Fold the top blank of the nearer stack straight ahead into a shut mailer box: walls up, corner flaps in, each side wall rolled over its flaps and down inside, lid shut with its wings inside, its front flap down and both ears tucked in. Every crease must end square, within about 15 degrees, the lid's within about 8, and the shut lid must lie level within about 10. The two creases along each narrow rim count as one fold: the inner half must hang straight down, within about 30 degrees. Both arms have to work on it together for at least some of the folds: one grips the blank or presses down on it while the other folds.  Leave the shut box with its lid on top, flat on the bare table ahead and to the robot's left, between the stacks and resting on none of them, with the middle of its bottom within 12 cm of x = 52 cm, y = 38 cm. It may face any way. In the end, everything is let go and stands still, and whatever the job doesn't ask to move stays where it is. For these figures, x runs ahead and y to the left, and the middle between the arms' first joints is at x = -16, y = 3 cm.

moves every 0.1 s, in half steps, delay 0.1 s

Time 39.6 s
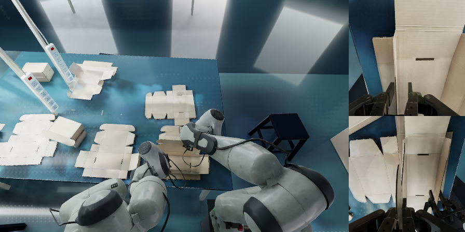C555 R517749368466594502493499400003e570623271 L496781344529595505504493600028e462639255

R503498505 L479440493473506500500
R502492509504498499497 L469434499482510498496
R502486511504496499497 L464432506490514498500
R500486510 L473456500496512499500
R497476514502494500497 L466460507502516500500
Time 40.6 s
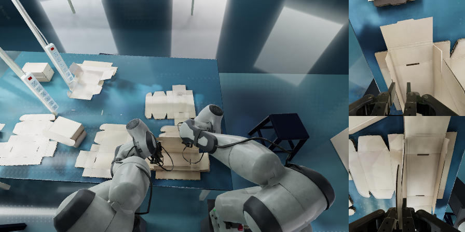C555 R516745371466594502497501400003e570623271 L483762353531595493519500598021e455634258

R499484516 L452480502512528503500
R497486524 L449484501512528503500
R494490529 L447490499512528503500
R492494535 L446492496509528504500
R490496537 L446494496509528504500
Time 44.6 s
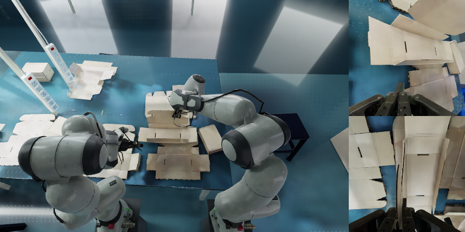C555 R501746417466594501498500400003e565630318 L453772379568567530573432488000e425624301

R492502508 L529522527503498488500
R492502508 L523522524502498492500
R493502505 L520522521501498494500
R493502503 L518522518501498494500
R496500499 L519522516501498494500
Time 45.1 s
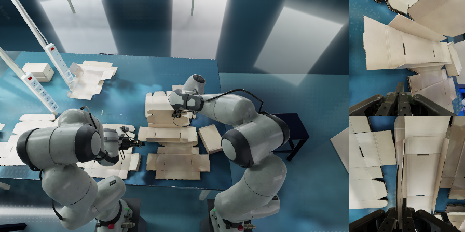C555 R500746419466594501498501400003e565631319 L455775382571564529569429486000e418626309

R496500499 L518518512501496494500
L516514510
L515510505
L513508505
L514506503
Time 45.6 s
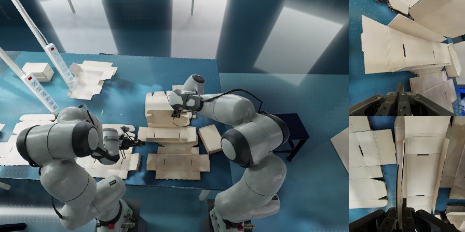C555 R500746419466594501498501400003e564631319 L455776384572563530568428486000e415627313

L514506503
L514508501
L513506499
L510504500
L506500501
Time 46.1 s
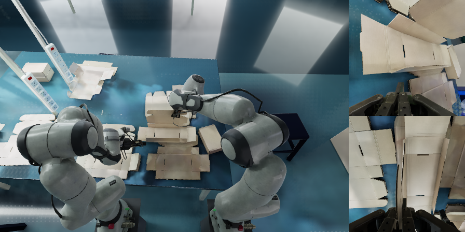C555 R500746419466594501498501400003e564631319 L456777384572562531568428487000e415628314

hold
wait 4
L504496511496502499500
L511492525493504496500
L514494546493504496500
L515498561493504496500
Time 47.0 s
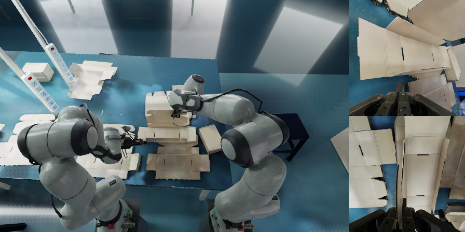C555 R500746419466594501499501400003e564631319 L457776387573561532567427487000e414628315

L526506569492504498500
L536512571492504498500
L546514561492506498500
L550512550494506499500
L540512531494506499500
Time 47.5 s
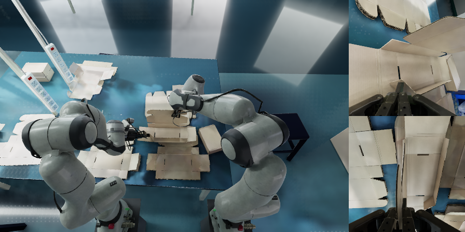C555 R500746419466594501499501400003e564631319 L462775400573561531566426487000e412631321

L529508517494504501500
L515506507494502501500
L506504501
L472498504495502495500
L441494508496504491500
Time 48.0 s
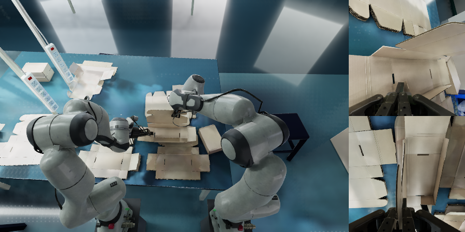C555 R500746419466594501499501400003e564631319 L467776403574561530566426487000e410634325

L435492508496504489500
L423492524497504485500
L424496537496504483500
L433498543496506483500
L454502561496506483500
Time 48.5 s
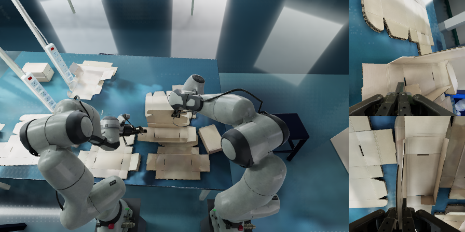C555 R500746419466594501499501400003e564631319 L456775406576557530563424486000e406635325

L473506576494506482500
L488508573493506486500
L506512573494506489500e478548553
L518514569493506492500
L542514542495506497500
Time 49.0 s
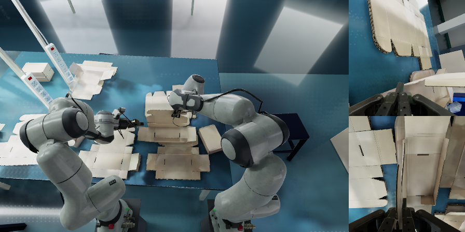C555 R500746419466594501499501400003e564631319 L450775422581551531557419486000e398642333

L561512520494508499500
L550510476494506501500
L530506445494502501500
L522500421493500503500
L520496400497500505500
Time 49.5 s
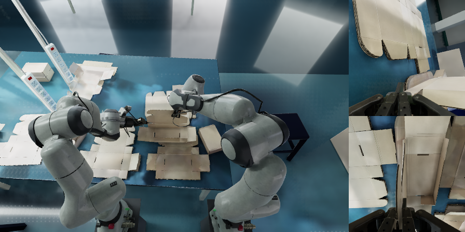C555 R500746419466594501499501400003e564631319 L459777424582549528554417485000e400645337

L513488415499500506500
L519482422499500512500
L527478432499500514500
L527478442499500516500
L525480452500500518500
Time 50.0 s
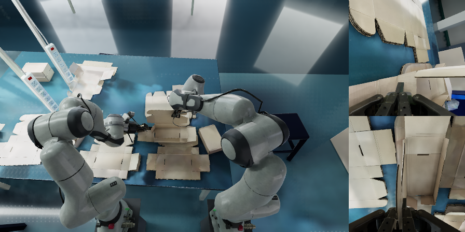C555 R500746419466594501499501400003e564631319 L465778413581552528556418487000e403642334

L510484463500500518500
L498484471500500518500
L473468476499500524520
L451450479500498529520
L427442480498496536538
